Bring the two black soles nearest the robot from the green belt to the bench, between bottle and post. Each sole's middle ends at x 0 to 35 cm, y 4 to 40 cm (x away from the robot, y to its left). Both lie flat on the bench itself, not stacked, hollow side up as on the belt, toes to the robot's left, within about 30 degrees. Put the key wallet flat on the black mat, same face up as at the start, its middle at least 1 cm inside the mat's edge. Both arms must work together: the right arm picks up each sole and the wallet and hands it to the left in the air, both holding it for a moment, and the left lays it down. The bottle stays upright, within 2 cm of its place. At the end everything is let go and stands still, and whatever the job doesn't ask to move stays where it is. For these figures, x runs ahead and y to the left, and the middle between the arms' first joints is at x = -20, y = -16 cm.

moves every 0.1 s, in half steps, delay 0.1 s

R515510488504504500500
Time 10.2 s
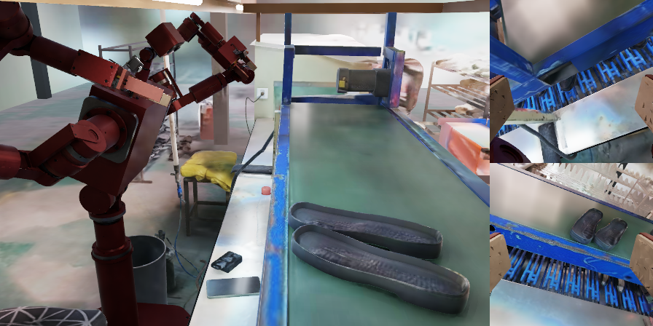C520 R459539439593535490501469405074e360553396 L504557656571570492457534416074e488554698

R530522477508508501500 L500496502
R546536463512512503500 L500496502
R559546451514514500500
R572554444516518502500
R582558439519520504500
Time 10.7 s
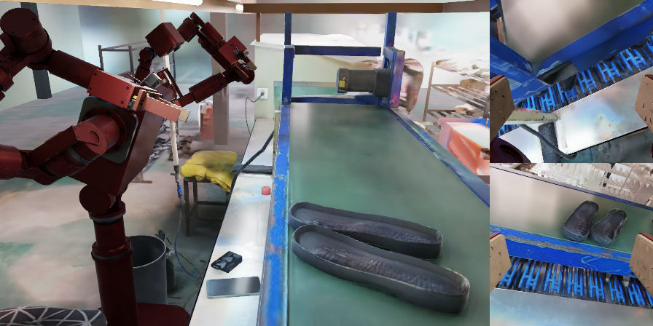C520 R475551427591538482489482402074e365552394 L504557656571570492457534416074e488554698

R588558438516520502500
R592554440516518502500
R596550443515518504500
R599546449513518505500
R604540455509514507500
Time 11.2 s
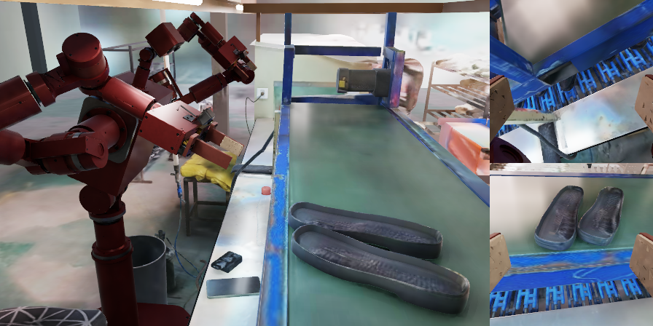C520 R501564411586544473472496404074e379541396 L504556656571570492457533416074e488554698

R608538456509514507500
R612536460509514507500
R613530466505512510500
R614522474503510510500
R618518473503510508500
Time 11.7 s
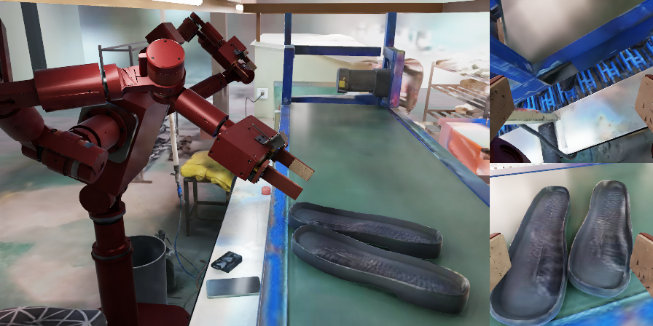C520 R532569401579551466460501408074e406528403 L504556656571570492457533416074e488554698

R618520477503510508500
R616514479503510508500
R599514481503508508500
R581514483503508506500
R559512492502506504500
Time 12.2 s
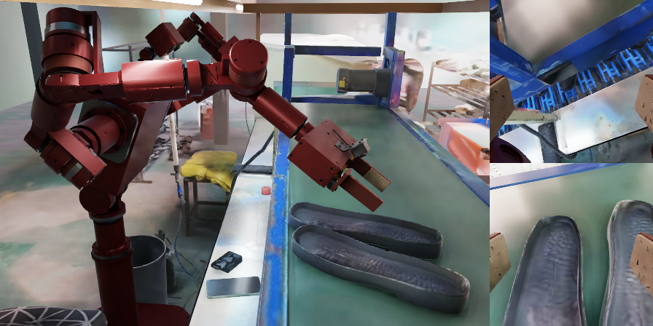C520 R558571395574556462453500411074e431527411 L504556656571570492457533416074e488554698

R544508495
R522508500
R506504499
R502504502
R502504502
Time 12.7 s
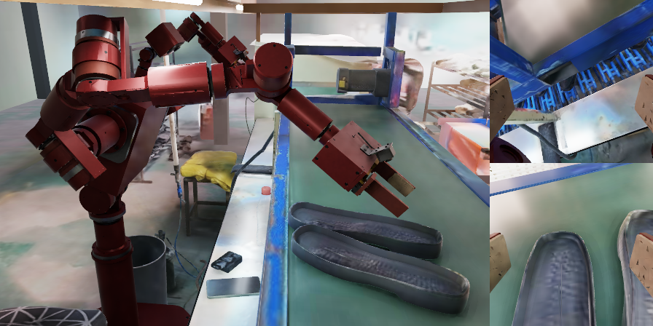C520 R562572395573557461453500412074e438530414 L504556656571570492457533416074e488554698

R502504502
R502504502
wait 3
Re504524485
Re507550471
Re511560469
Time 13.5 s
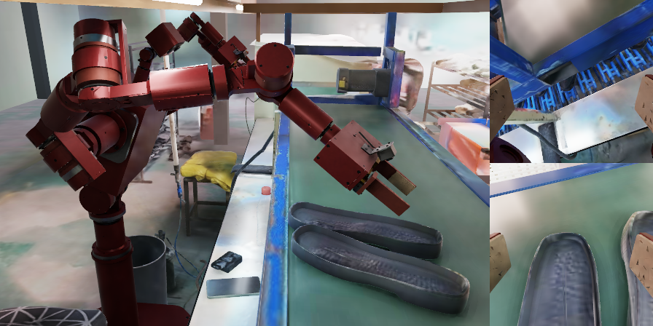C520 R562572396573556462453501412074e439536411 L504556656571570492457533416074e488554698

Re513562472
Re518562478
Re520564484
Re523566487
Re525564493
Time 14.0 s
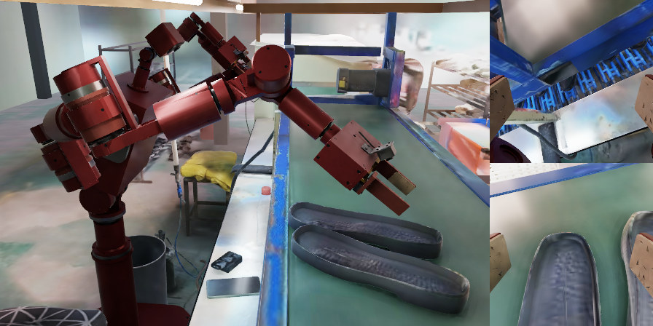C520 R562572396573556462453501412074e443552406 L504556656571570492457533416074e488554698

Re528562499
Re531562505
hold
R500504500
hold
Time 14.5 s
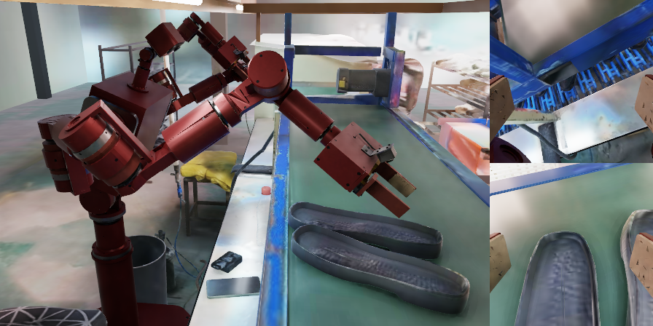C520 R562573395573557461453500412074e448563406 L504556656571570492457533416074e488554698

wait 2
R514508497
R527516491500500502500
R529518491
R529520491
R531520491
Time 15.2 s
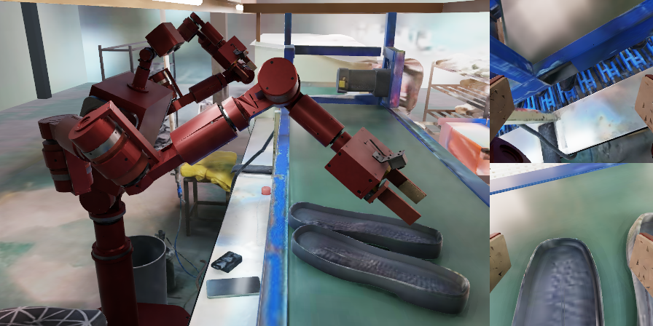C520 R569576392572557461453500412074e452564408 L504556656571570492457533416074e488554698

R531520491
R527522493500498500500
R525524493
R513532495
R504536500
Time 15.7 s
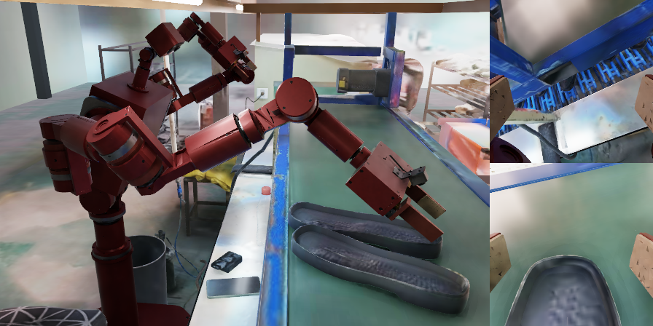C520 R575582391573557462454500411074e454566410 L504556656571570492457533416074e488554698

R492532505
R483528508
R473518511
R467508514500502502500
R467502516
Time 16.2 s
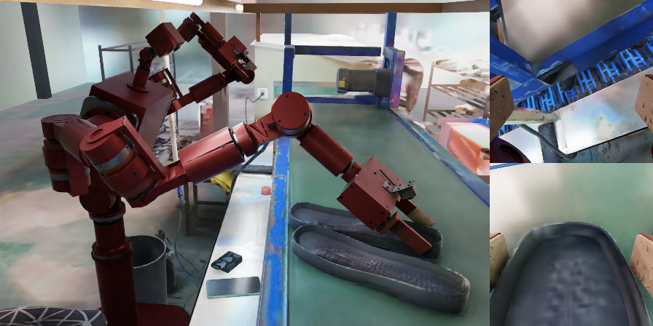C520 R570588394573557462453500411074e451570407 L504556656571570492457533416074e488554698

R467500516498502500500
R469500513
R471502513500502500500
R483502506500502500460
R496500500500500500460
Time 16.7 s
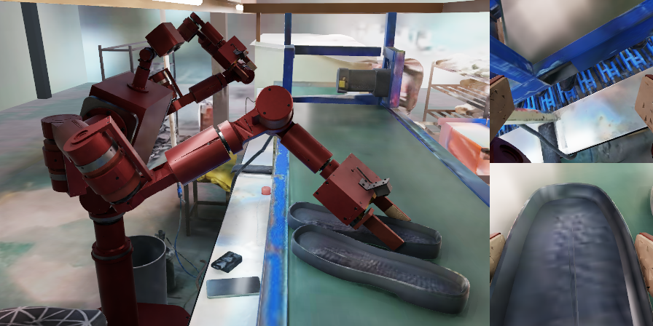C520 R563588398572557461452500412074e447570403 L504556656571570492457533416074e488554698

R500500500500500500460
R500500500500500500460
R500500500500500500460
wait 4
R496484500
R494468503
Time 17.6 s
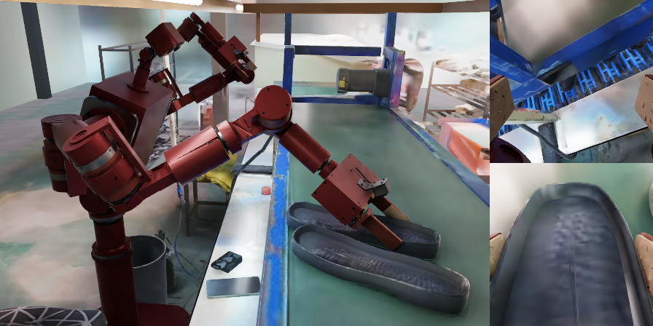C520 R562588397571558460452500412074e446569403 L504556656571570492457533416074e487554699

R487452513 Le477490533
R480440524500496500490 Le468488544
R471456564500486500490
R460478599500478500490
R455494609500474500490 L499508492498496504500e484490516
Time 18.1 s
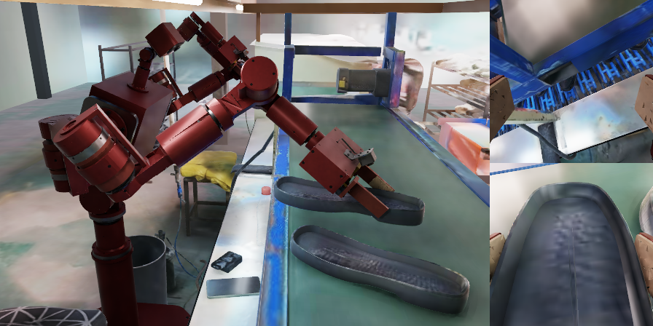C520 R554577414576558470463499407074e444565402 L504557655570571492458533416074e484552704

R456500611500474500490 L500516484497492506500e483486514
R456500615500472500490 L502524478495486509500
R456498613500472500490 L501528472493484511500
R456500613500474500490 L502538462492482515500
R454500616500472500490 L501544454490478519500
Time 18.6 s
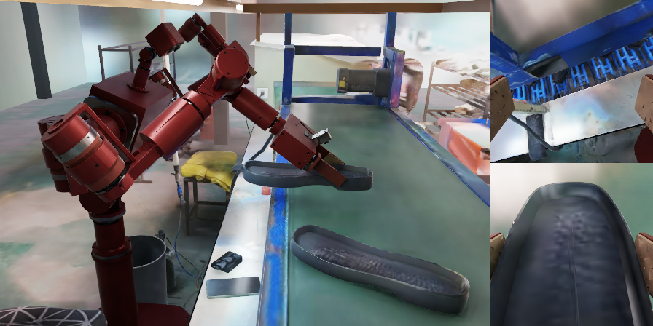C520 R542577445581558490488499401074e443563402 L504564648563577497469523408074e484549700

R456498615500472500490 L501548450490476519500e513488468
R456500615500472500490 L501550450488474519500e514494466
R456500615500472500490 L503550449488474521500
R456498615500474498490 L502548447490474521500
R456500615500474498490 L502544445490474521500
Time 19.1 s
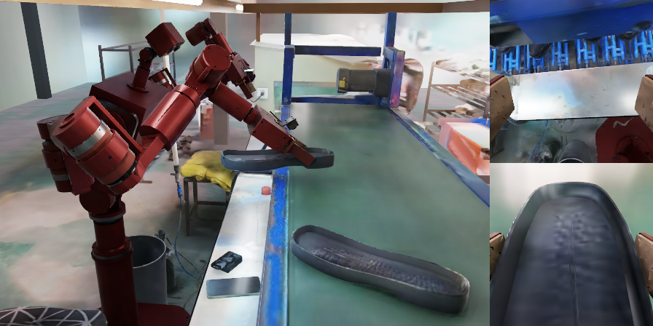C520 R529577477581558511514499401074e449560407 L505577634547588502490508401074e489549690

R456500615500474500490 L502540445488474521500
R456500615500476500490e533472541 L502536443488474521500
R456500617500476500490e533468547 L504532441490474521500
R457504619500476500490 L505526439490472521500
R458504617500478500490 L505522439490472523500
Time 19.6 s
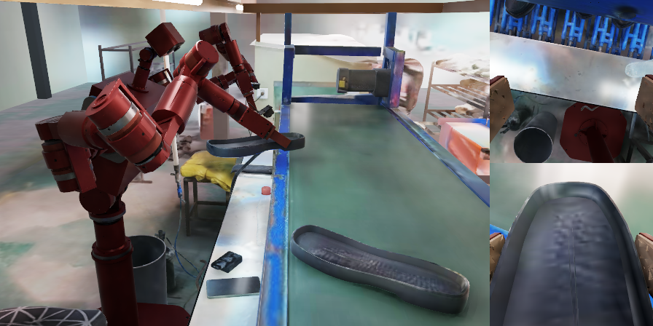C520 R518578508576558529535500407074e459555420 L506586618527596502517498401074e493550677

R459504619498480500490 L503516437490474523500
R459504619500482500490 L505512437490474521500
R457506621500482500490e535470585 L507508437492472521500
R459506621498482500490e530468589 L507504435492472523500
R462518615498482498490 L507504435490474523500
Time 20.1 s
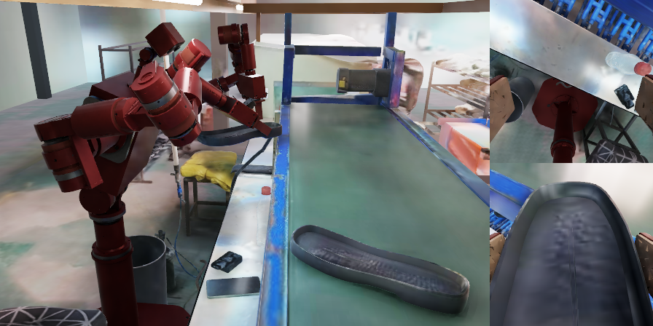C520 R508579537571558540549499413074e468551439 L508588602508600499540496408074e495550665

R462532617500484500490 L505506435490474521500
R465552608500486500490 L506504441492474519500
R469566602500486500490 L504502447494478517500
R476564579500488500490 L503502457496484515500
R479556565500490500490e510520551 L504502465495486513500
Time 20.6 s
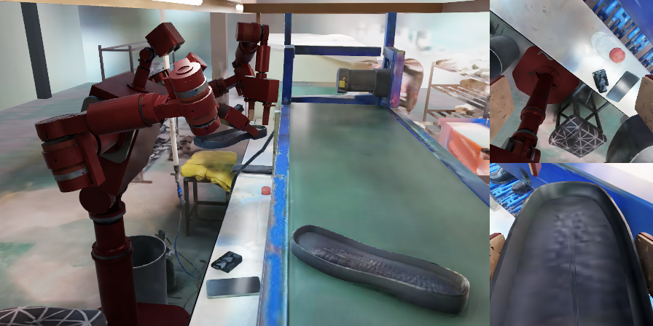C520 R500592564566557549560499420074e475554460 L509589587491599492559498420074e495550653

R487540548500492500490e504510538 L503502474497490508500
R490530535498494500490 L502502480497492506500
R496516517 L499502488498496504500
R498504504
hold
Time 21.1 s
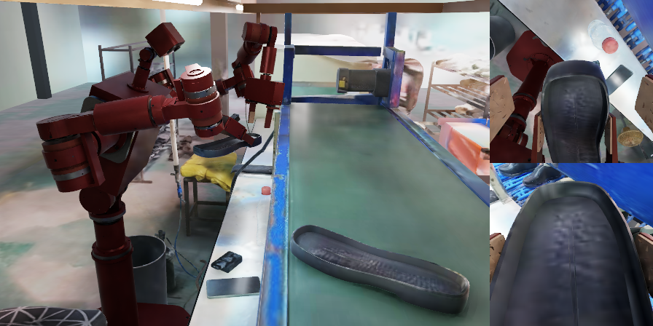C520 R498599572564558551563499422074e477557468 L509589582486598489564500423074e495551649

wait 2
L500516498
L496532496
L493542493500498498500
L491546491
L485536488
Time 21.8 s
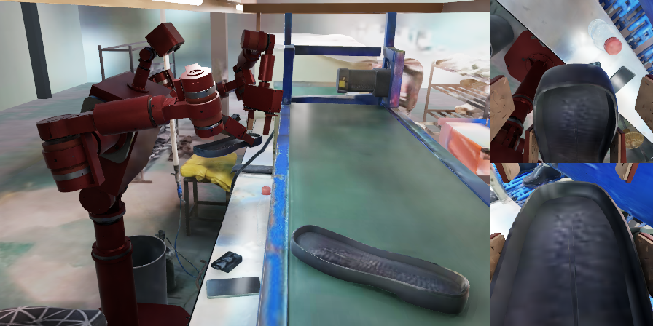C520 R498599572564558551563499422074e477557468 L508598581487598488565500424074e496554649

L482526484
L484518486
L485512488
L491506493500500500460
L498502498500500500460
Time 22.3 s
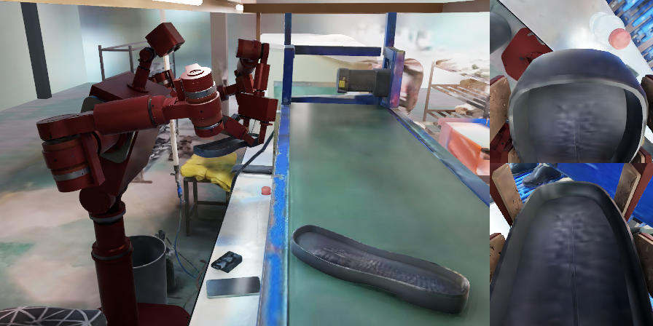C520 R498599572563558551563499422074e477557468 L504602578487598488565499424069e497558649

L500500500500500500460
L500500500500500500460
L500500500500500500460
hold
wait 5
R500500500500500500514
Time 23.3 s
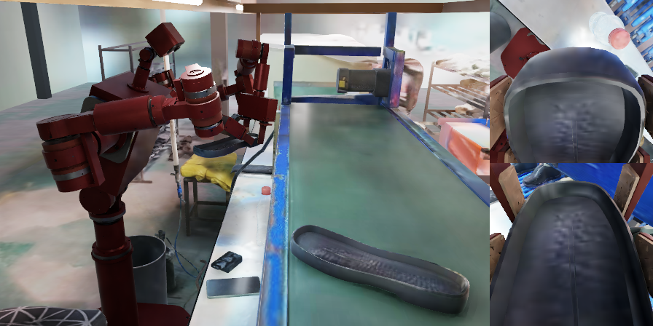C520 R498599572563558551563499422074e477557468 L504602578487598488565499424069e497558649

hold
hold
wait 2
R493484495
R487468489
R495456468500504500500
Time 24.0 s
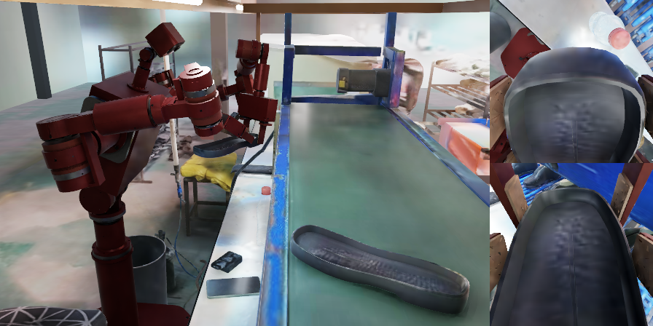C520 R497596571564558551563500422074e476555464 L504602578487598488565499424069e497558649

R505448449500506500500
R525450419500512500500 L497506510500510500490
R545456395502516500500 L496514519500520500490
R550464382502518500500 L493522527500532500490
R546472382500518500500e461478400 L490526535500540500490
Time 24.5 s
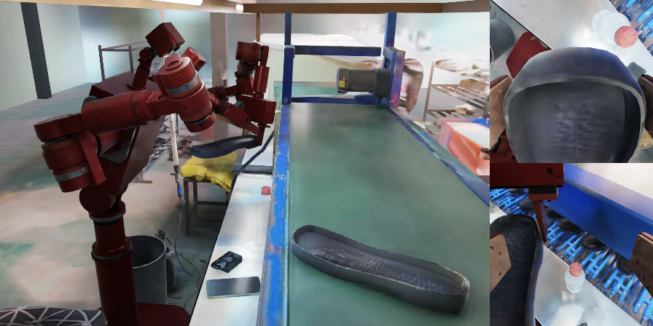C520 R504583548569558544554500416074e470549447 L503605581486599490553499415069e498561652

R543478379500520500500e453482400 L489532543500546502490
R539482377500518500500 L487536550500554502490
R541484375500518500500 L487536550500556500490
R543484375502520500500 L485536550500556500490
R541486375500520500500 L489540549500554500490
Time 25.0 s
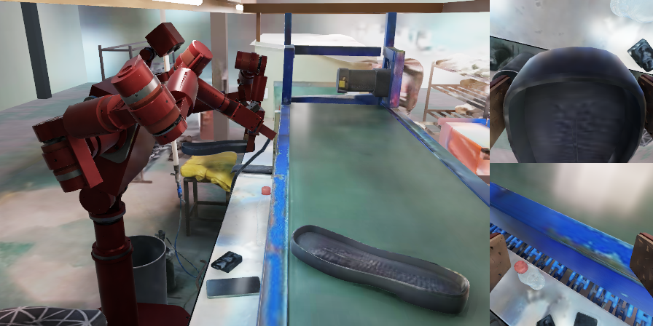C520 R516578512576558530537500407074e457548421 L499616595483598500498499400069e499571659

R539488375500522500500e438502426 L493544549502554500490
R539490375502522500500e437502434 L497550547502556500490
R539492373500522500500 L499552544500556502490
R539496375500524500500 L503556542500554502490
R539496375502524500500 L506560540500554500490
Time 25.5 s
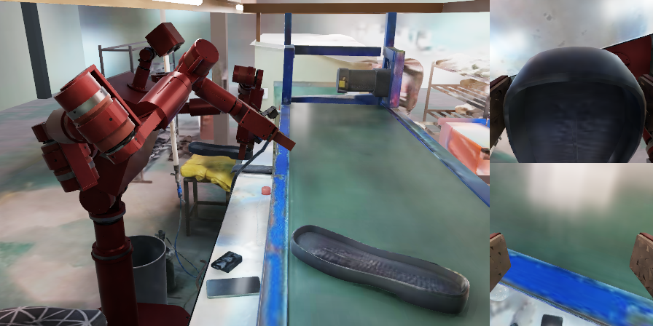C520 R525575482581557516519500402074e444551406 L499628606484598508451499413069e499581666

R537498375500524500500 L508562539500556500490
R537500375500526500500 L512564537500556500490
R537500377500526500500 L514566535500554500490
R537500377500524500500 L514566537500554500490
R537502377500524500500 L516570536500554500490
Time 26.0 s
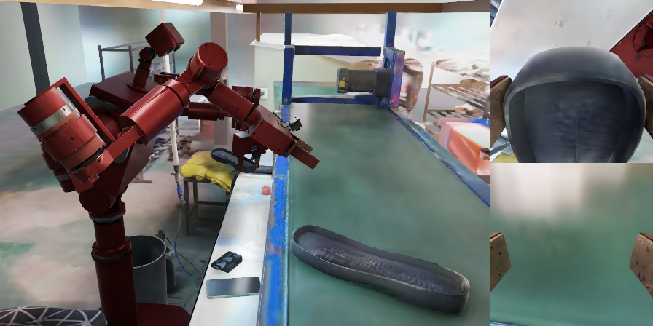C520 R536575448582557497496500400074e434555398 L502645616491599514412499452069e497592673

R537502377500526500500 L520574534502554500490
R537502377502526502500 L530586533502554500490
R535500380502524502500 L538596532500554500490
R537500377500524500500 L545598525500544500490
R537502377500526500500 L550600519502534500490
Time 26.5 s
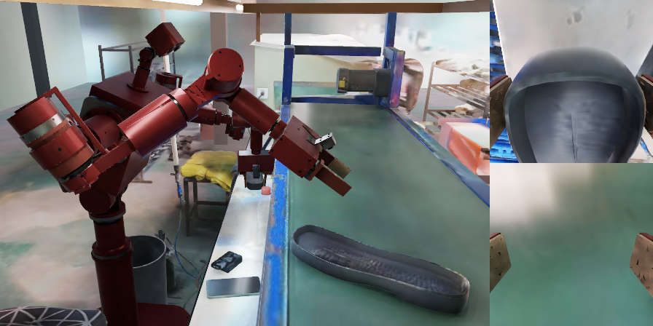C520 R547575411578557475470500405074e433558397 L513671625501598517400500505069e493603680

R535502380500526500500 L539586510502522500490
R537500379500524500500 L527572507500512500490
R537500381500524500500 L517556504
R537502377500526500500 L510542501
R531502396500520500500 L506530499
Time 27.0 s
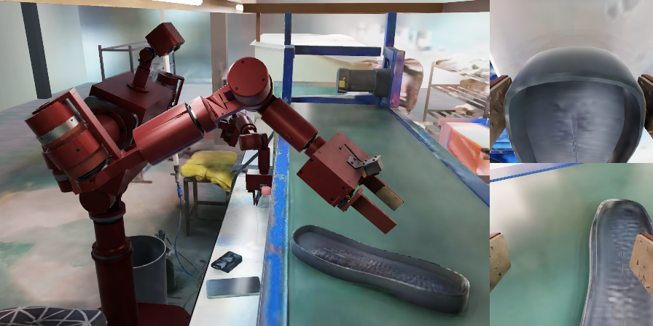C520 R557575380571557459450500414074e438558400 L518687626502598517401500513069e491609680

R525500419500516500500 L504522498
R520500440502512500500 L502516500
R515500454502510500500 L502514500
R508500479 L502508500e496512496
hold
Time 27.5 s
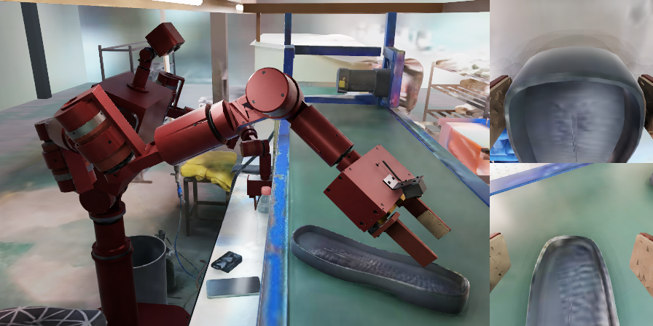C520 R561575364566557451441500420074e445557405 L519692626502598517401500513069e490611679

hold
hold
hold
R511510493 L500500500500500500514
R522518484500498500500 L500500500500500500505
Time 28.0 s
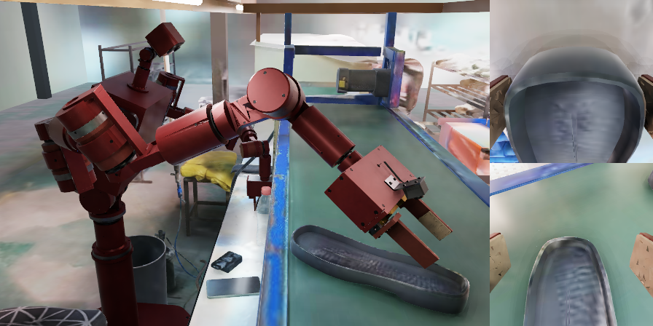C520 R562575364566557452441500419074e447558406 L519692626502598517401500513070e490612679

R524520481
R524520483500498500500
R523524487 L499488494
R519526488 L497474488
R511532493 L493462487
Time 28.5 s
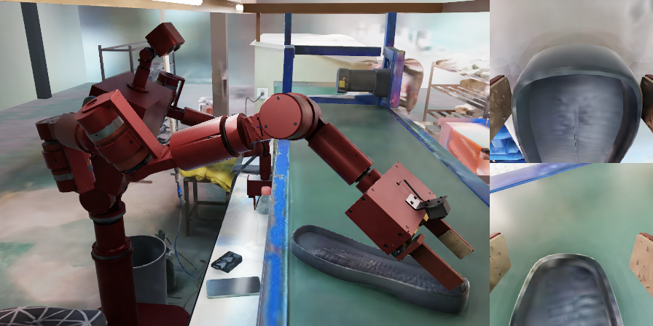C520 R568581359567557452442500418074e451559409 L519689625502598518401500514074e490611678

R504536500 L491454487
R493532507500498500500 L487450491
R481526510 L481448494
R473516515 L483458496
R470506519498498502500 L488466497
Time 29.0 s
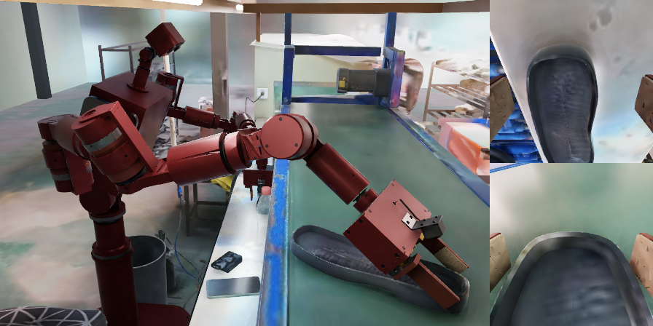C520 R566588362568556453443501418074e447563405 L515677623502598518401500514074e492606678

R470502517 L494482501
R470502517500498500500 L500496500
R470502517
R472502517500498500500
R485500510500498500460
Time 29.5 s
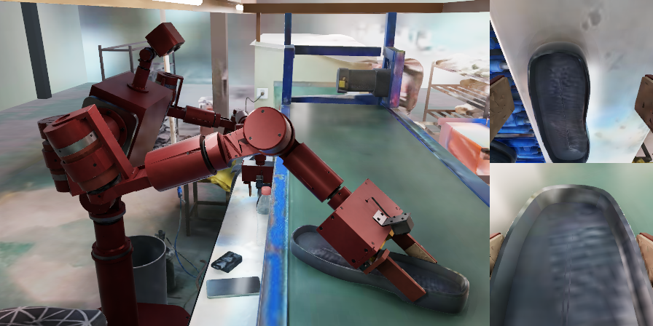C520 R558589368569557455445499416074e440565399 L514674623502598517401500514074e492605678

R496500500500500500460
R500500498500500500460
R500500500500500500460
R500500500500500500460
hold
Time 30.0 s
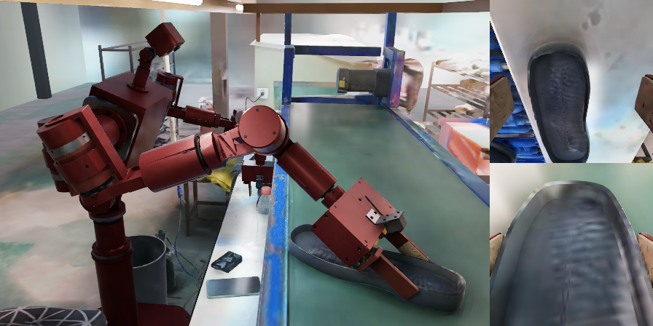C520 R557589368568557455445499416074e438563398 L514674623502598517401500514074e493605678

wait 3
R498484502
R494468505
R489450513 L492490499500494500500
R484438522500496500490 L485478496500488500500
R477456565500488500490 L479468492500482500500
R471478602500482498490 L475462493500478500500
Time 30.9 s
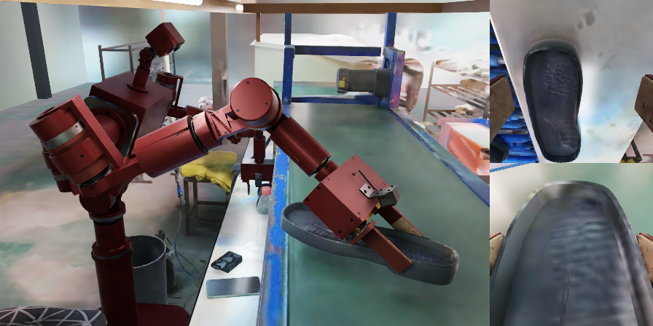C520 R554577375570557458449500414074e436561398 L511670622501598518400500504074e493604678

R468492610500478500490 L471452491498472500500
R468498614500476500490 L466442488498466500500
R466500616500476500490 L470440485500464500500
R466500618500476500490 L474442485500464500500
R468500618500476500490 L478444484498464500500
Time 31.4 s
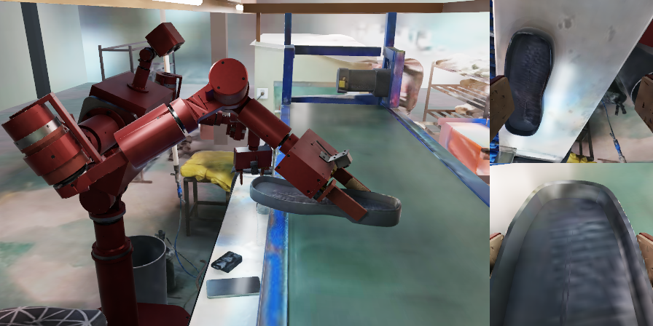C520 R544577411579557476472500404074e429559395 L502654618494599516405499468074e495599675

R470500616500476500490 L482446484498462500500
R468498618500476500490 L486448483500462498500
R469500620500476500490 L490450485500464498500
R469500620500476500490 L492452485498464498500
R468500618500476500490 L492452483498462498500
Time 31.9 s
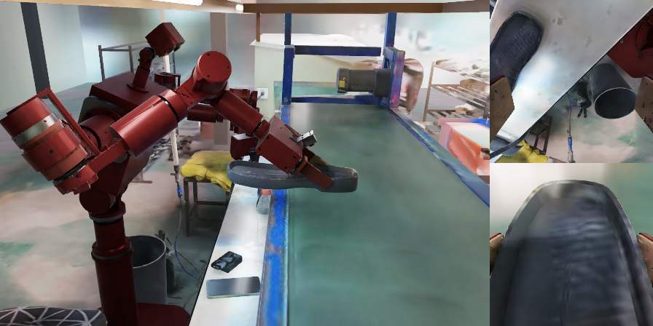C520 R535577443582557495494500400074e432557396 L499640614490599512424500435074e497592671

R468500618500476500490 L492450483500462500500
R469500620500476500490 L492450485500462500500
R469500620500476500490 L494452483498462498500
R469498620500476500490 L496452480498464498500
R466500618500476500490 L500452478500464500500
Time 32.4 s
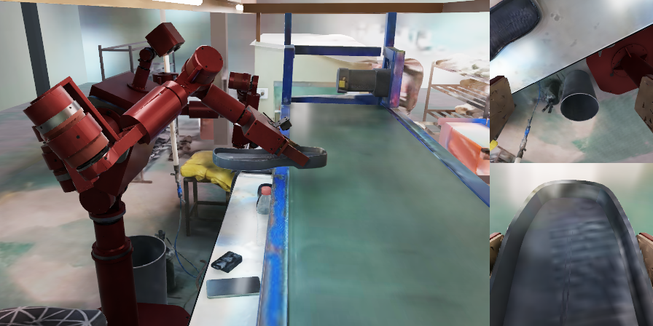C520 R527577476581557513516500401074e441553403 L497627609487599507453500412074e499583668

R467500620498476500490 L501452476500462500500
R467500620498478500490 L503452474498462500500
R465502622500478500490 L507452473498462500500
R465502620500480500490 L509454471500462500500
R464502618500480500490 L511454469500464500500
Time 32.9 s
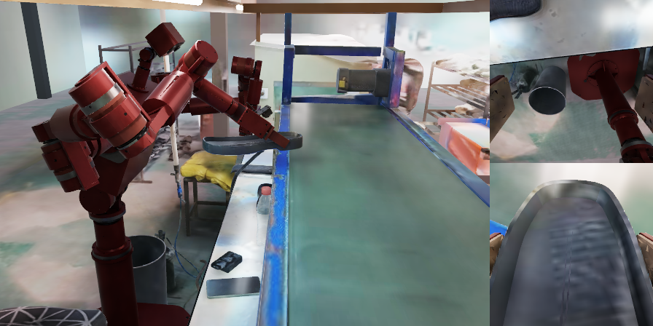C520 R518578505577558528534500406074e452548416 L499615603485599502486500401074e499574664

R463504621500480498490e542466572 L512454466500464500500
R461506621500482498490e539464580 L514456466500462500500
R459506621498482500490 L518456464500462500500e497470470
R459506621498482500490 L520456462498462500500e494470466
R461518619500482500490 L520458460498462502500
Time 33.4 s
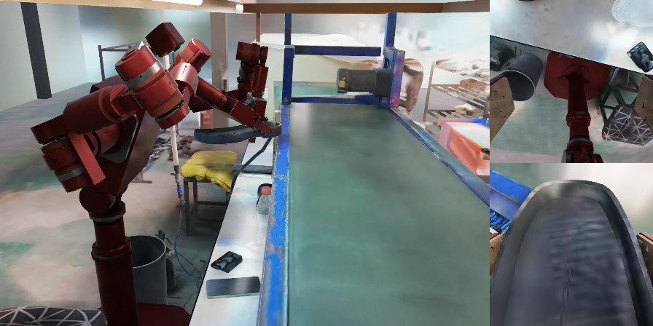C520 R507579541571557541551500414074e465543439 L504602592484599495527499404074e498563656

R462532617500484500490 L522458461500462502500
R467552606500486500490 L520460466500466500500
R470568598500486500490 L519462468500468500500
R475566581498488500490 L513470472500474500500
R479556567498490500490e515520561 L510476477500480500500
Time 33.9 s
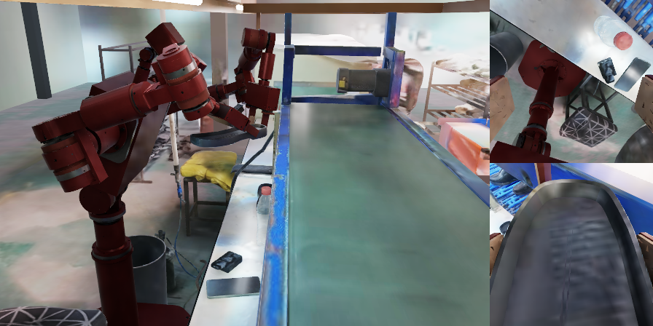C520 R500592565566557549560499420074e472545459 L508593584486598490552499415074e496556649

R487542548500492500490e509512543 L508482483500484502500
R490532535 L509486487500488500500
R496514517 L505492493
R496504504
hold
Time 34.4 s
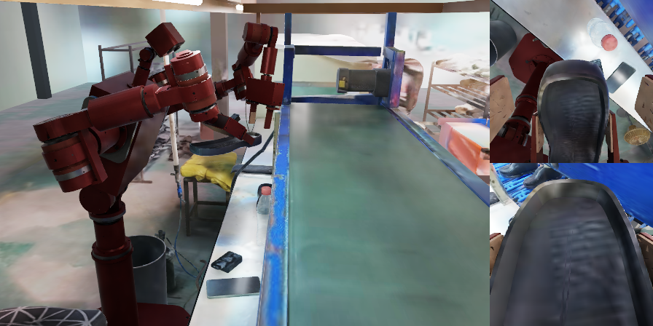C520 R498599572564557551563500422074e474548467 L510590581486598489560500420074e495553646

hold
L496522498
L493546495
L487550489
L480548486498500502500
L478534484
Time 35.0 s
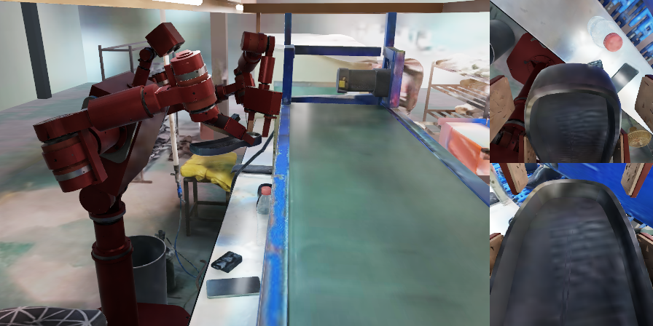C520 R498599572564557551563500422074e474548467 L507599579486598489560499420074e496557647

L478518484
L489508491500500500460
L498502498500500500460
L500500500500500500460
L500500500500500500460
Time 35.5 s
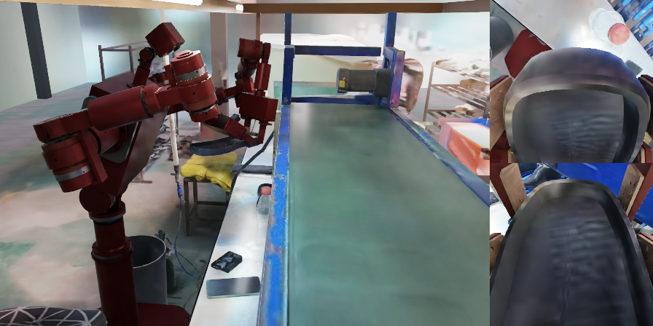C520 R498599572564557551563500422074e474548467 L504601577486598489560499420069e497560647

L500500500500500500460
hold
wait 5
R500500500500500500514
hold
hold
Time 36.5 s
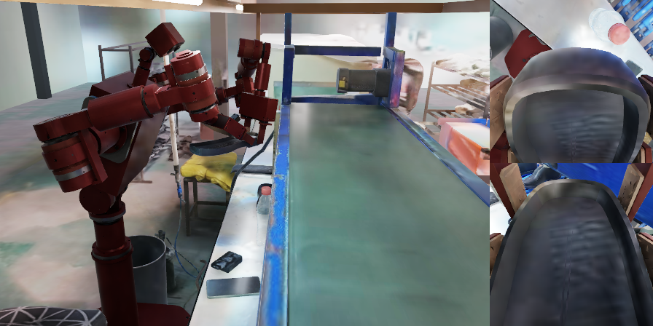C520 R498599572564557551563500422074e474548467 L504601577486598489560499420069e497560647

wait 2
R498490496
R493480493
R491472491
R489468489
R493474469496498502500 L497508510500510500490
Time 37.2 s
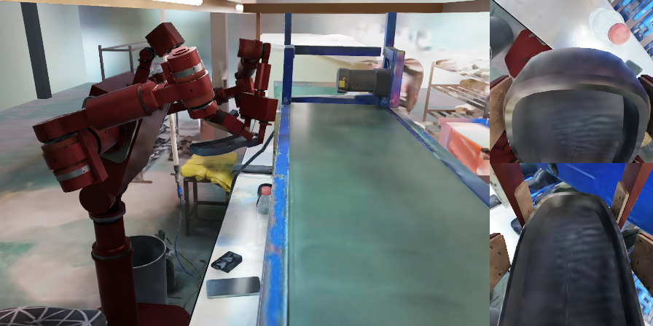C520 R496593569563558551563500422074e472545461 L504602577486598489559499419069e497562648

R497484450495496507500 L494516521500522500490
R503494431493496509500 L490524533502534500490
R507504419491496511500 L486530542502542500490
R511506414491496513500 L485536550500550500490
R509506417491496511500e471498417 L486540554500556500490
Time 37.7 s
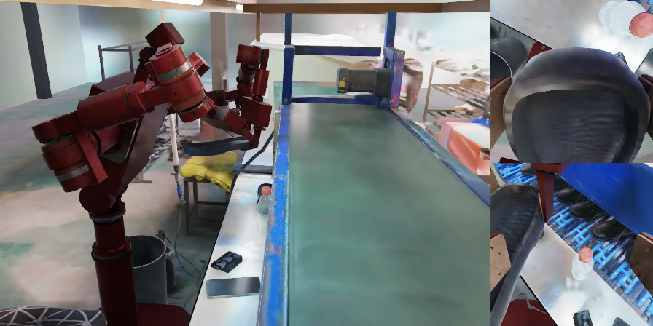C520 R497592552556566549566499425074e469544446 L501609586483598495529500404069e499567652

R511512416489496511500e469500421 L486542556500558500490
R509518417487494513500 L484544558500558500490
R502534427486492516500 L484550560502556502490
R499552434484490518500 L486552560502556502490
R497566452484490518500 L487556562500558500490
